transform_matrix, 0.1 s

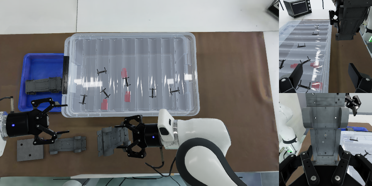R 366 89 298, -7 93 -36, 100 8 1, 68. L 435 259 320, 11 -89 -44, -99 -9 -6, 87. Camera 444 8 858, 14 0 -99, -1 -100 0
right matrix: -0.035 0.997 -0.073 0.366 0.361 0.081 0.929 0.089 0.932 0.007 -0.362 0.298; gripper: 0.068
left matrix: -0.009 -0.994 0.109 0.435 -0.442 -0.094 -0.892 0.259 0.897 -0.056 -0.438 0.320; gripper: 0.087

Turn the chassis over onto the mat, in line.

right matrix: -0.037 0.998 -0.054 0.335 0.612 0.066 0.788 0.082 0.790 -0.004 -0.613 0.275; gripper: 0.028
left matrix: 0.045 -0.998 0.052 0.479 -0.646 -0.069 -0.760 0.327 0.762 0.001 -0.648 0.278; gripper: 0.088
